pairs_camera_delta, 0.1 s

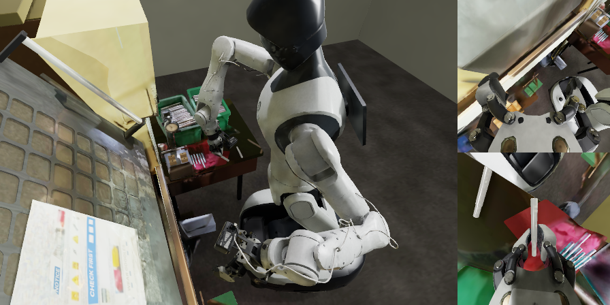R -48 11 1436, 27 79 55, -62 58 -53, 11. L -12 281 758, -74 18 65, 36 -70 61, 120. Camera 1080, 0 -68 -74

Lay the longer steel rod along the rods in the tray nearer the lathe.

R: position x=+1 y=-4 z=-3 rotation rx=+0.1 ry=+1.0 rz=+0.3 grip=-11
